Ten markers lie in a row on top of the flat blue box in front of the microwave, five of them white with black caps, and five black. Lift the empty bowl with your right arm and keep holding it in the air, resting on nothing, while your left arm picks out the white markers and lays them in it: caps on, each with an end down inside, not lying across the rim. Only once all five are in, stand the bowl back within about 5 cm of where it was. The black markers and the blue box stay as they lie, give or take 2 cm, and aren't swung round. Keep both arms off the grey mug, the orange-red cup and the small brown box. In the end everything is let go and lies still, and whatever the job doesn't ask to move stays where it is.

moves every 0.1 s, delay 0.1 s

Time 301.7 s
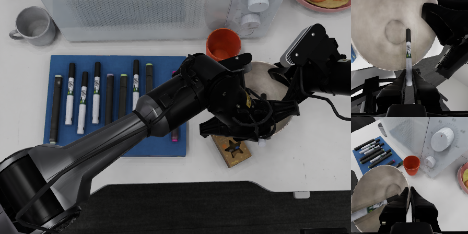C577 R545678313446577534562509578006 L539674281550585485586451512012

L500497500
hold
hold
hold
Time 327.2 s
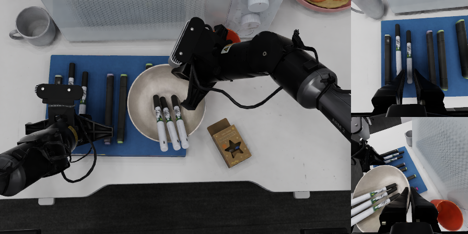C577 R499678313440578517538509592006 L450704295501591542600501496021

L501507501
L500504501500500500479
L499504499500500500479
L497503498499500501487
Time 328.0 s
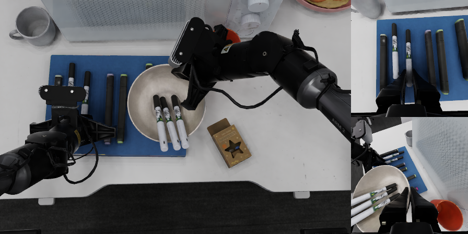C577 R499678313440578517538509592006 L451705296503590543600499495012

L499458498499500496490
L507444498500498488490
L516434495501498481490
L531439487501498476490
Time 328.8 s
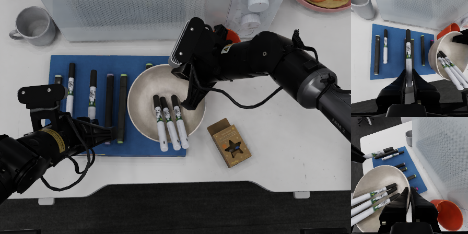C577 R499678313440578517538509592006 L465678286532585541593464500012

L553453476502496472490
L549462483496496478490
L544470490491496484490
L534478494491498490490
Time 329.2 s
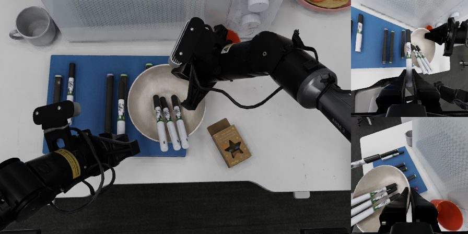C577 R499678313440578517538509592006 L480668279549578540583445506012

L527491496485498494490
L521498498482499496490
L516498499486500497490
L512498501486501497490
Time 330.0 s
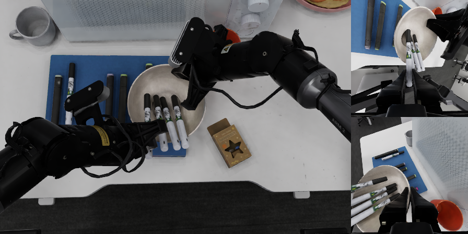C577 R499678313440578517538509592006 L489671277550585513581448527012

L507496503490501496490
L508497503488501496490
L507496503489501497490
L506493502494501497490
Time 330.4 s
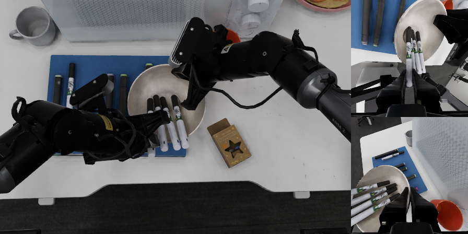C577 R499678313440578517538509592006 L490673278551586502580451535012

L505491502498501497490
L504490502
L504490502
L504490502
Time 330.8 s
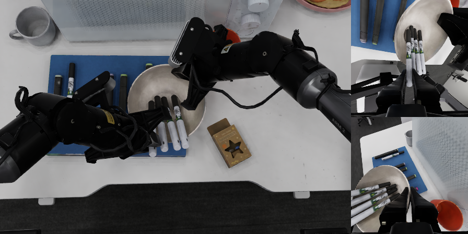C577 R499678313440578517538509592006 L490674278551586500580452536012

L504490503
L503491502
L502494501
L501496500
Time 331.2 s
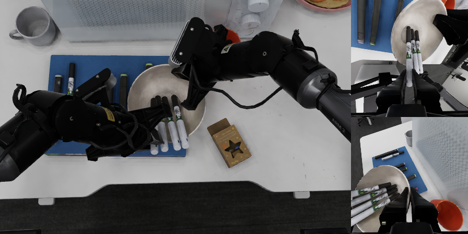C577 R499678313440578517538509592006 L491672279553585500579450535012

L500497500
L500498500
hold
hold
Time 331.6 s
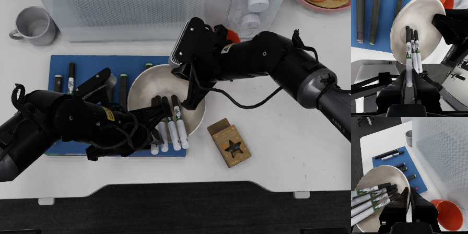C577 R499678313440578517538509592006 L491671279553585500579450535012

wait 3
L500500500500500500514
L500501500500500500509
L493492500502500500505
L486483501504500501500
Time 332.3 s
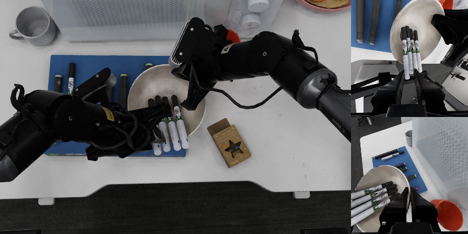C577 R499678313440578517538509592006 L491670279554584501579449535021

R498499501500499500495 L473484506508502505500
R497499500 L463490511510504509500
R496499501 L467496511509504509500
R495497502 L466502514509505511500
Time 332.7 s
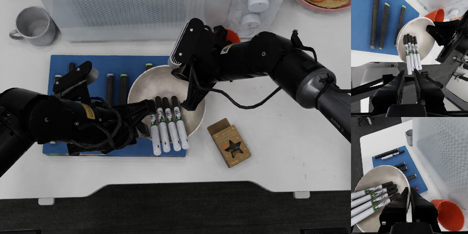C577 R499679313440578517537509592006 L482665281550586507582450528021

R495496503501499500495 L464507517510506513500
R495496503 L467508516509505512500
R495496502 L465508517510505512500
R495496502 L462510517511505513500
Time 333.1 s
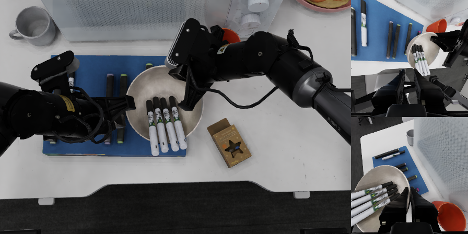C577 R497679313440578516536509593006 L472666287541590514588457519021

R495496502 L466510515509505512500
R495496503501499501495 L466515516510504513500
R495496503 L464519518511504514500
R496496503 L468518516510503513500
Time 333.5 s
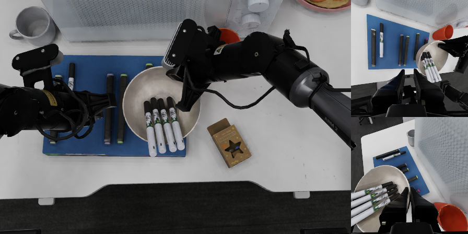C577 R496679313440578516536509593006 L461670292530593522594467510021

R495496502 L470523515510503513500
R494495502 L470528515511503514500
R494495503501499501495 L474526513510502512500
R494495503 L477531513511502513500
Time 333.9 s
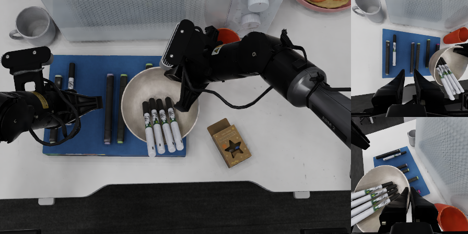C577 R495679313439578515535509593006 L452676296519593532598479503021

R494496503 L481536511511501513500
R494496502 L483537509510501512500
R495496502 L490533506506501509500
R496495503501500500495 L494528504503501507500
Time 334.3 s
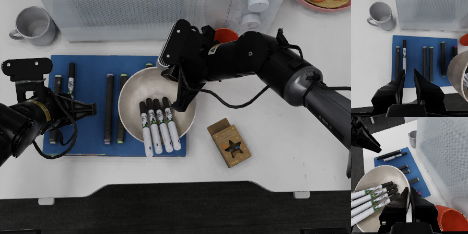C577 R494679312439578515534509594006 L445686300507591541600492501021

R497495504 L497525503501501505500
R498496504 L498522501500501504500
R498496503 L499520500500501503500
R498496502 L500517499
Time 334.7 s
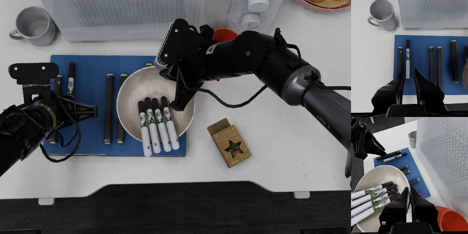C577 R493679313439578515534509594006 L444692301502590543600497501021

R498496502 L500516498499501502500
R498497502 L500515497
R498498501 L500516497499502502500
L500515497
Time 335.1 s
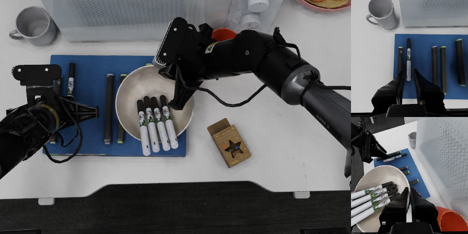C577 R493678313439578516534508594006 L443695301500590543600499501021

L501512497
L502509496
L502507496
L502507496
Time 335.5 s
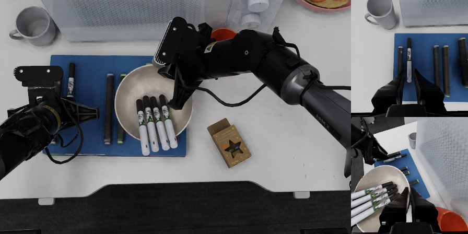C577 R493678313439578516534508594006 L443696302500590543600499501021

L501507496
L501507495
L501506496
L501504498
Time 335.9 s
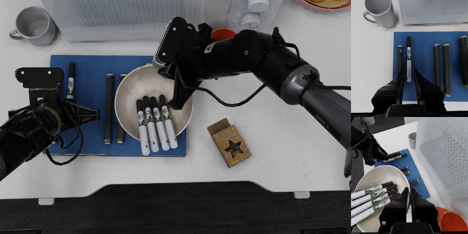C577 R492678313439578516534508594006 L443698301500591542600500500021

L501502499
hold
hold
hold
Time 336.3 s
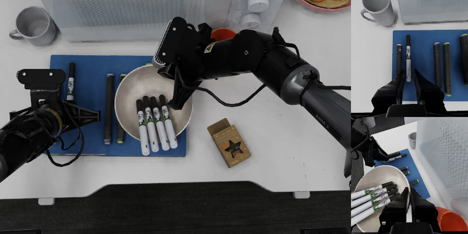C577 R492678313439578516534508594006 L444698301501591542600500500021

hold
L499508500500501501500
L498516499
L499520499
L500520500
L500513501
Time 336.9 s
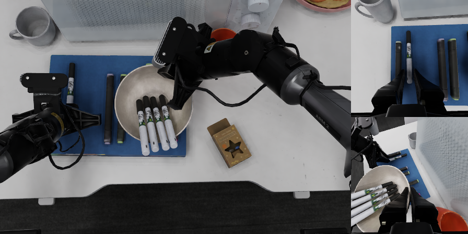C577 R492678313439578516534508594006 L443704300500591542600501499021

L500508501
L500504500500501500479
L499503499500500500479
L497503498499500501488
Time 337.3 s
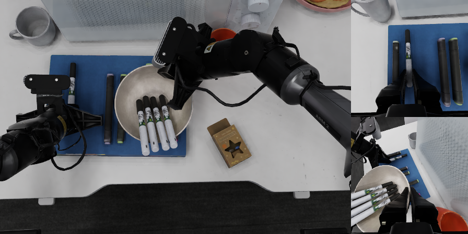C577 R492678313439578516534508594006 L444705301501590544600500498012

L497503497499499501488
L497503497499499501488
L496486498499499500490
L498479497499500499490
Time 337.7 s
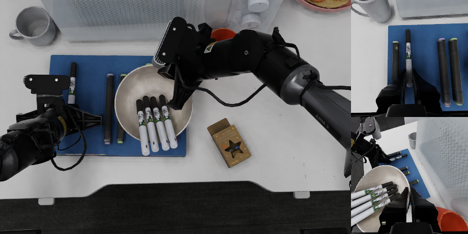C577 R492678313439578516534508594006 L444705301502590543600499498012

L500457498499501496490
L507442496500498488490
L516433493501498481490
L530439482501498476490
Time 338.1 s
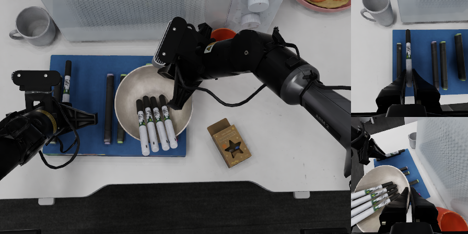C577 R492678313439578516534508594006 L445691298509591541600490499012

L540445476502498474490
L545452472502498474490
L548455469502498473490
L549457467502497473490
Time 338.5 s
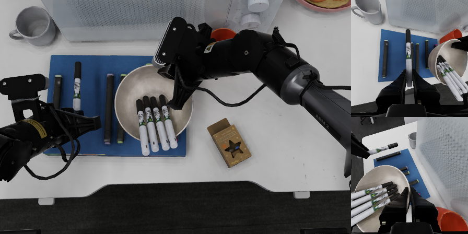C577 R492678313439578516534508594006 L458676289533584543593463501012

L549459466501496473490
L545469471494496480490
L538477480490496486490
L529482488490497491490
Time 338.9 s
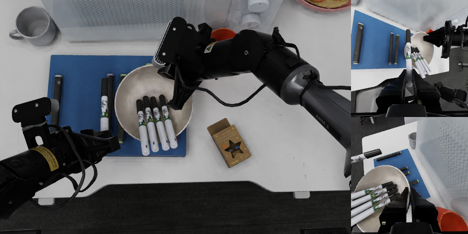C577 R492678313439578516534508594006 L473667279549578540582444508012

L524491493486498494490
L520498496483499496490
L516498498486500497490
L512499500486501497490
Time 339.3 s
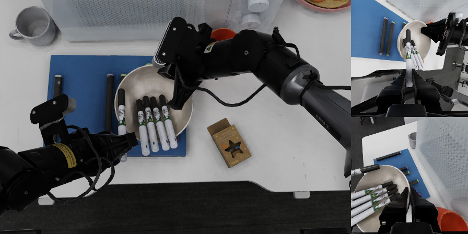C577 R492678313439578516534508594006 L479668276550582527580444520012

L510499502487501497490
L509500502487501497490
L508497502491501497490
L507497502491501497490
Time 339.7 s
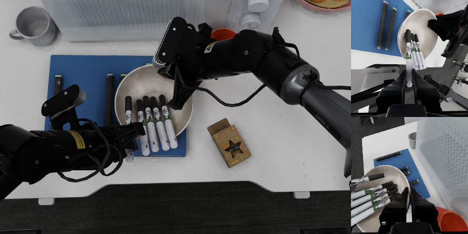C577 R492678313439578516534508594006 L481670276551585514580448529012

L507497503490501496490
L507498503488501496490
L507497503489501497490
L506494502494501497490
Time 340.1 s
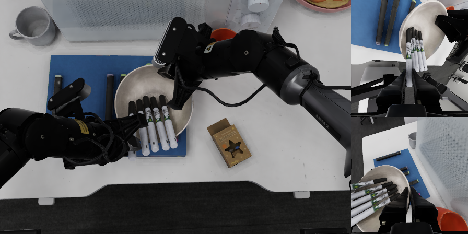C577 R492678313439578516534508594006 L482672276551586503579451536012

L505492502498501497490
L504492502
L504491502
L504491502
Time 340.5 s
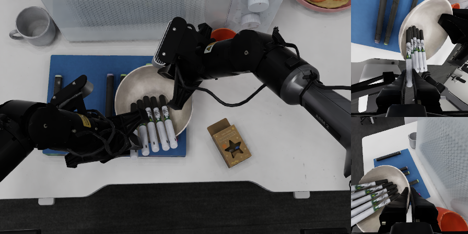C577 R492678313439578516534508594006 L482673277552586501579452538012

L503491502
L503492502
L502495501
L501497501
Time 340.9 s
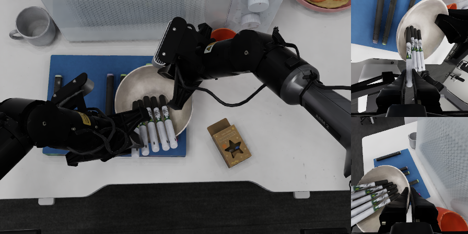C577 R492678313439578516534508594006 L483671277553585501578450537012

hold
hold
hold
L500499500500500500514
L500499500500500500509
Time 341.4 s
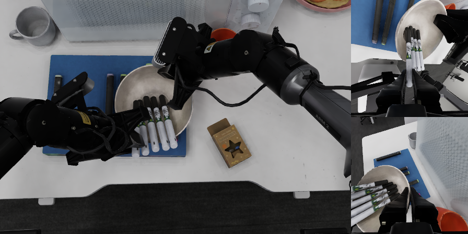C577 R492678313439578516534508594006 L483671277553584501578450537014

L493492500505501504505
L486485500510502509500
R515500503499502500495 L481484499512503511500
R530500507498504500495 L478487497513503512500
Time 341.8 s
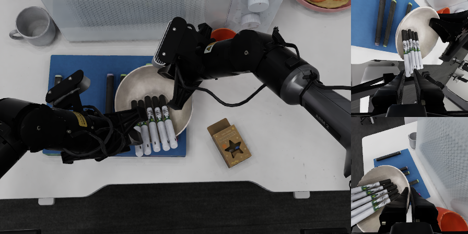C577 R493678313439578515534508594006 L480666278549587508582451531020

R540500508497506500495 L478491495512503512500
R544498509497507501495 L478495493511503512500
R544496508497508502495 L477499492511503512500
R543496507497507502495 L476503490511503512500
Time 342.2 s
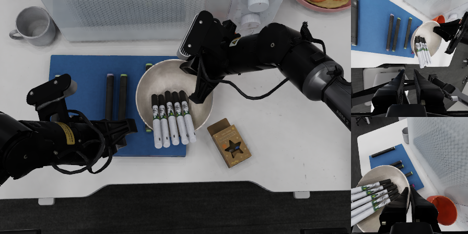C577 R506679317441579517541511590006 L474662276540590519588457520020

R543496506497507501495 L474506488511503513500
R543497506497507501495 L474506489511502513500
R542497505497507501495 L475506490511502512500
R542498505497507501495 L482505494507501509500
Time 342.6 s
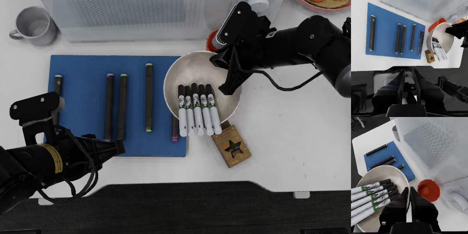C577 R521678320442579520549514586006 L466662273530591529593465511020

R542498505497507501495 L489505497503500505500
R541498504496507501495 L494506499501500503500
R542498504496507502495 L496506499
R542498504497507502495 L497506499
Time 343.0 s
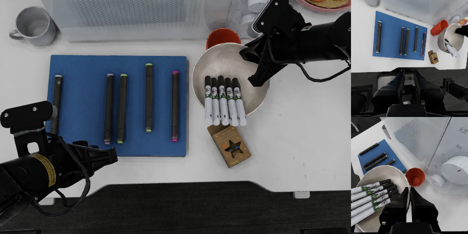C577 R535678323444580522557518580006 L464662272528591532594467510020

R542497504497506501495 L497505499
R541501505497506501495 L498504500
R540504506497506501495 L499502500
R539509506497506501495
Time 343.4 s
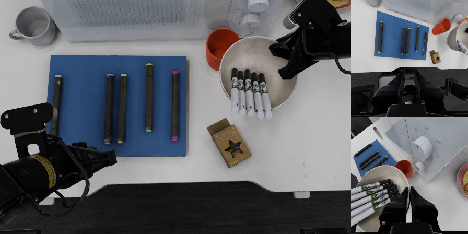C577 R549678326445580526564520574006 L463663272526591532595469510020

R533521505496506501495
R527530504496505501495
R522533503497505501495
R514524502498504501495
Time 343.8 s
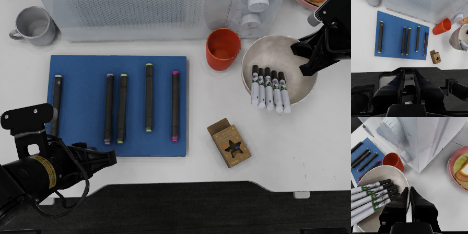C577 R559685328447581526569522569006 L463663272526591532595470510020

R509522500
R506522499
R505522498
R504521498
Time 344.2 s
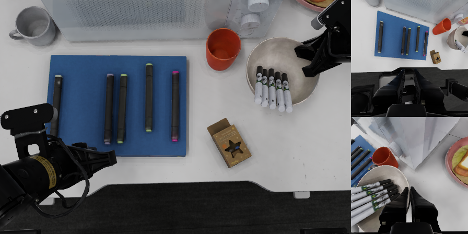C577 R562691329448581527570522568006 L463663272526591532595469510020

R503517497
R503515497
R502513496
R502513496
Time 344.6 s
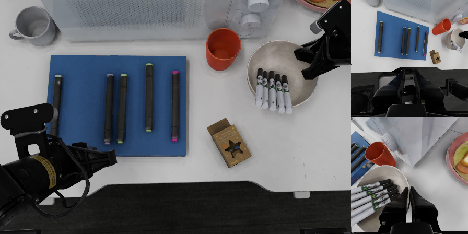C577 R563696330448581527570522568006 L463663272526591532595469510020

R502513496
R502512495
R501509495
R500506494
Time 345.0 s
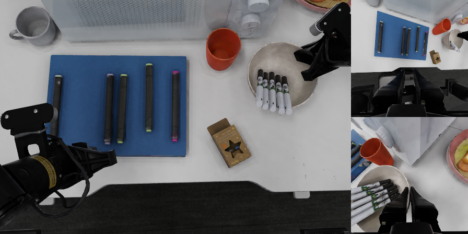C577 R564698330448581528570522568006 L463663272526591532595469510020

R500505494
R500504494
R500504494
R499503496
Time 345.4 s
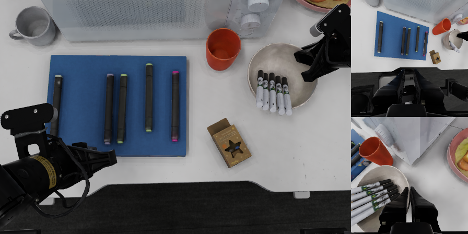C577 R564699330448581527570522568006 L463663272526591532595469510020

R499502497
R499501498
R499501498
R499501498
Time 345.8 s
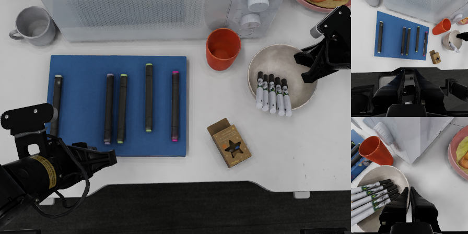C577 R564699329447580527570523567006 L463663272526591532595469510020

hold
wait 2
R499501499499499500523
R499501499499499500523
R500499500500499500516
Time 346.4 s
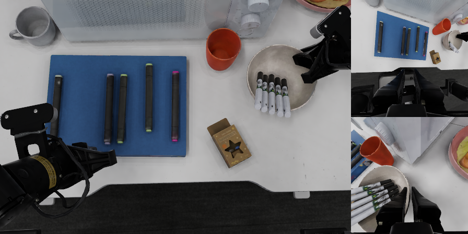C577 R563699329446580526570525567026 L463663272526591532595469510020

R502498501
R506480503
R511462504
R517448503
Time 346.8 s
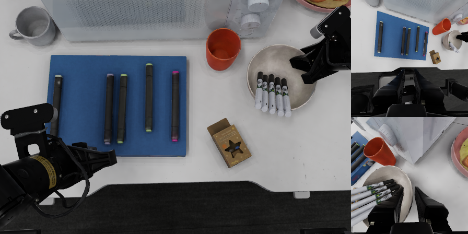C577 R564695328445580525569527567027 L463663272526591532595469510020

R521442501502500498500
R516461499502500498500
R510479500502500497500
R506492501502500497500
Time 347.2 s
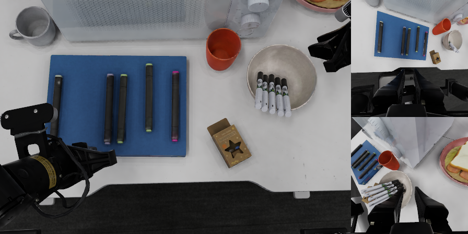C577 R568682328445579525569527567027 L463663272526591532595469510020

R505495503502500497500
R504495503502500498500
R504495504502500498500
R504495504
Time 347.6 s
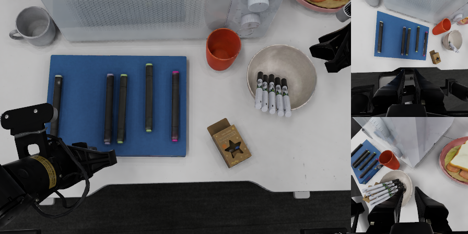C577 R568681328445580525569526567027 L463663272526591532595469510020

R503497503
R502498501
hold
hold
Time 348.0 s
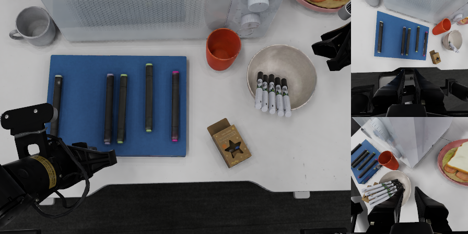C577 R569680328446580526570525567027 L463663272526591532595469510020

hold
hold
hold
hold
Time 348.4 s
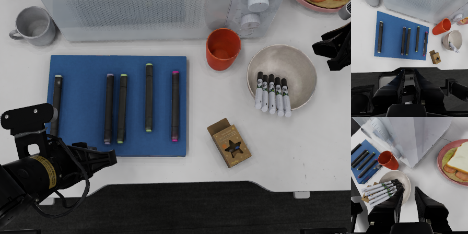C577 R569680328446580526570525567027 L463663272526591532595469510020

hold
hold
hold
hold
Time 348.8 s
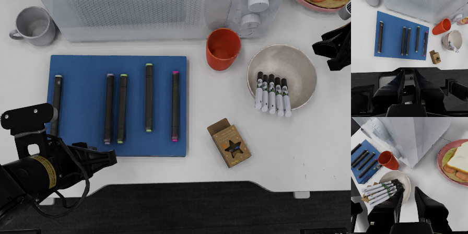C577 R569680328446580526570525567027 L463663272526591532595469510020

hold
hold
hold
hold
